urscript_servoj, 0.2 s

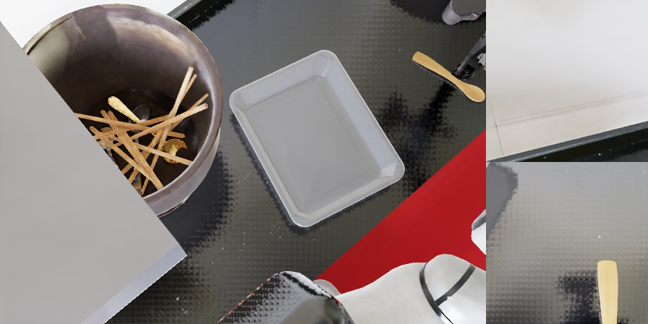R joints -2 67 -79 -58 -107 -81 129, 201 -575 37, 12 3 -99, 24 -97 0, 6. L joints -12 -114 43 114 130 91 -152, 432 321 202, 79 -22 -57, -27 -96 -1, 66. Camera 102 14 944, 23 -19 -96, -64 -77 0
servoj([-0.0385, 1.1686, -1.3863, -1.0207, -1.8684, -1.4119, 2.2574]) # right
rq_move(230) # right
servoj([-0.2175, -1.9944, 0.7582, 1.9977, 2.2679, 1.5848, -2.6595]) # left
rq_move(0) # left

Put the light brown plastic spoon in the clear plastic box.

servoj([-0.0313, 1.1853, -1.3932, -1.0026, -1.8796, -1.3936, 2.2534]) # right
rq_move(138) # right
